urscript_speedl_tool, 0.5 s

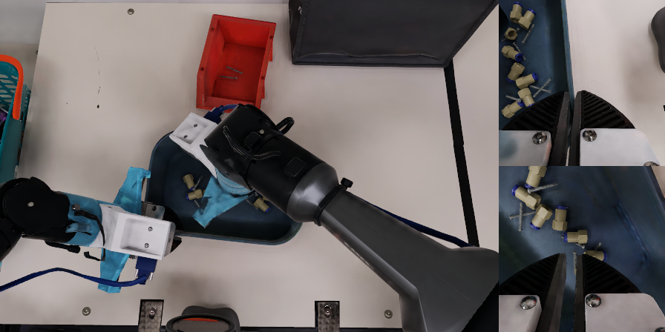R -19 623 146, -5 100 6, 63 -1 78, 8. L -118 625 74, 53 85 -1, -23 13 -96, 4. Camera 691, 0 96 28, 100 0 0

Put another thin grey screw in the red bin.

speedl(in_tool([-0.006, 0.000, 0.027, -0.01, -0.08, 0.01]), a=5) # right
rq_move(233) # right
speedl(in_tool([0.000, 0.000, 0.000, 0.00, 0.00, 0.00]), a=5) # left
rq_move(255) # left
